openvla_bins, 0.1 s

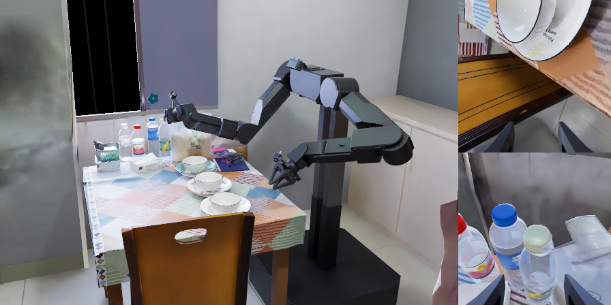R -288 -166 2067, -57 15 81, 78 -21 59, 46. L 166 119 1597, -73 69 -4, 50 57 65, 33. Camera 796, 0 -94 -34

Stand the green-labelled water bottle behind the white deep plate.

123 130 136 127 128 128 119 128 128 128 128 128 128 87
